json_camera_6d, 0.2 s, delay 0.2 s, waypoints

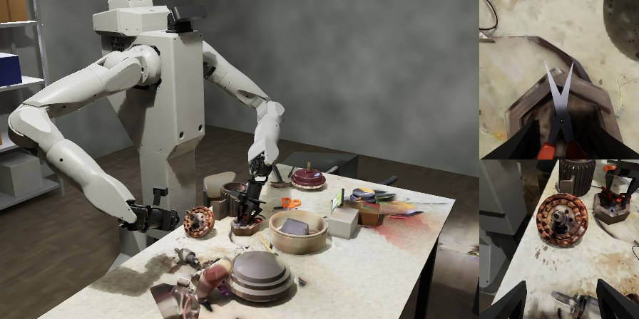R -235 199 1637, 34 12 93, 93 12 -36, 60. L 17 230 1870, -31 95 3, -71 -25 66, 43. Camera 908, 0 -94 -34
{"right": {"position": [-0.235, 0.199, 1.637], "rotation": [0.157, -0.985, 0.073, 0.926, 0.121, -0.358], "gripper": 0.060}, "left": {"position": [0.017, 0.230, 1.870], "rotation": [-0.633, -0.180, -0.753, -0.711, -0.249, 0.658], "gripper": 0.043}}

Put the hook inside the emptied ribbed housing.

{"right": {"position": [-0.235, 0.199, 1.637], "rotation": [0.156, -0.986, 0.061, 0.926, 0.124, -0.355], "gripper": 0.060}, "left": {"position": [0.017, 0.221, 1.867], "rotation": [-0.636, -0.189, -0.748, -0.708, -0.243, 0.663], "gripper": 0.046}}
